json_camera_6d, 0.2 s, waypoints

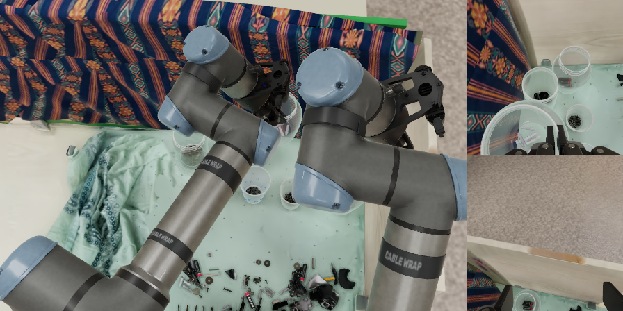R 290 -24 926, 57 23 78, 14 92 -37, 87. L 104 -83 1249, 51 38 77, -10 92 -38, 7. Camera 1459, 0 -38 -92
{"right": {"position": [0.290, -0.024, 0.926], "rotation": [0.807, -0.323, -0.495, 0.137, 0.917, -0.375], "gripper": 0.087}, "left": {"position": [0.104, -0.083, 1.249], "rotation": [0.852, -0.114, -0.511, -0.105, 0.919, -0.379], "gripper": 0.007}}

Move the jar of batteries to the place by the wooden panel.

{"right": {"position": [0.290, -0.024, 0.926], "rotation": [0.806, -0.324, -0.495, 0.138, 0.917, -0.375], "gripper": 0.088}, "left": {"position": [0.116, -0.081, 1.249], "rotation": [0.850, -0.114, -0.514, -0.106, 0.919, -0.379], "gripper": 0.000}}
